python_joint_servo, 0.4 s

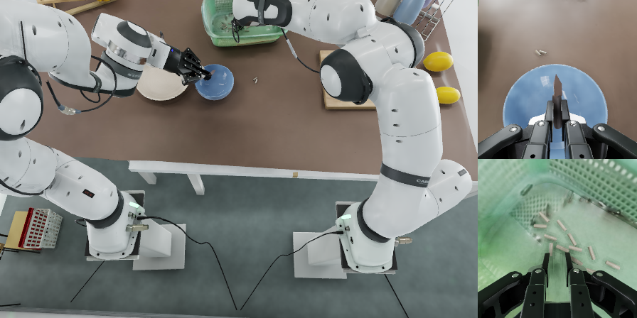R joints 30 44 0 -80 20 145 -29, 687 36 23, 21 36 -91, 73 -68 -10, 21. L joints -29 -8 5 -148 -77 135 125, 416 127 89, 7 -76 -65, -100 -10 0, 11. Camera -199 -11 923, 37 2 -93, 5 -100 0
right.servo_j([0.518, 0.776, -0.003, -1.398, 0.353, 2.528, -0.507])
right.gripper.move(0.021)
left.servo_j([-0.509, -0.141, 0.082, -2.578, -1.339, 2.357, 2.175])
left.gripper.move(0.011)

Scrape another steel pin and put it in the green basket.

right.servo_j([0.453, 0.676, 0.017, -1.407, 0.411, 2.344, -0.415])
right.gripper.move(0.020)
left.gripper.move(0.000)
